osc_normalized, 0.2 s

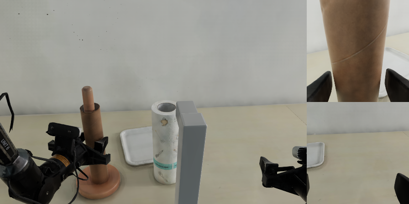R 178 -307 189, 97 -5 -25, -6 -100 -4, 100. L 328 148 171, 90 -40 -17, -41 -91 0, 62. Camera -257 37 613, 87 -7 -50, -9 -100 0

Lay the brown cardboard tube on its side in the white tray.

[0.000, 0.000, 0.000, 0.000, 0.000, 0.000, -1.00, 0.001, -0.001, 0.003, 0.000, 0.000, 0.000, 0.03]
